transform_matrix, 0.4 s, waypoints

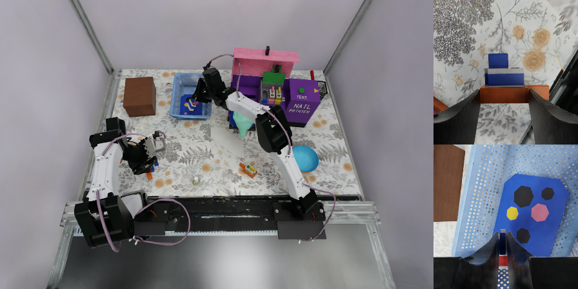R 512 120 91, 63 56 -54, 24 -80 -54, 7. L 165 289 105, 20 -45 -87, -92 -40 0, 54. Camera -193 41 940, 47 -2 -88, -1 -100 2
right matrix: 0.739 0.245 0.628 0.512 -0.210 -0.802 0.559 0.120 0.640 -0.545 -0.541 0.091; gripper: 0.007
left matrix: 0.345 -0.917 0.201 0.165 -0.797 -0.400 -0.452 0.289 0.495 -0.004 -0.869 0.105; gripper: 0.054

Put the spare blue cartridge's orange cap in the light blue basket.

right matrix: 0.680 0.280 0.677 0.528 -0.262 -0.770 0.582 0.124 0.685 -0.573 -0.450 0.120; gripper: 0.000
left gripper: 0.013
